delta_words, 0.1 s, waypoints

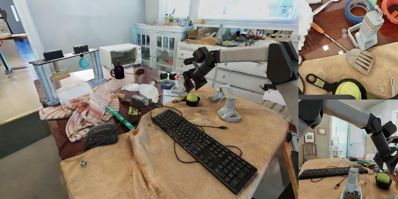R 249 392 773, -32 80 51, 85 0 53, 67. Camera 489, -1 50 86, 100 1 0

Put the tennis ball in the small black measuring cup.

R right 15 up 40 near 25 tipnear 2 tipright 1 open 7
